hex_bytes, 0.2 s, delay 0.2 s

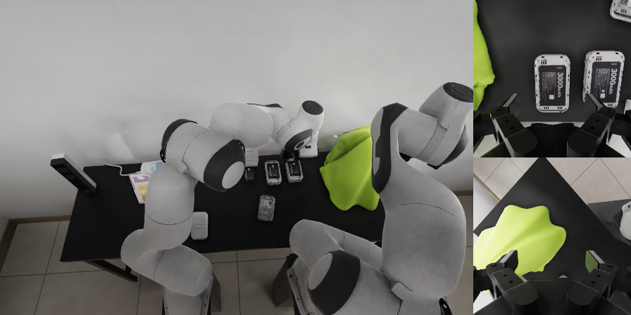R 470 778 438, 2 100 2, -65 3 -76, 85. L 229 1025 608, 0 100 0, -100 0 -6, 80. Camera 1129, -2 85 52, 100 2 0

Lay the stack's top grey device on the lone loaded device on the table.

done
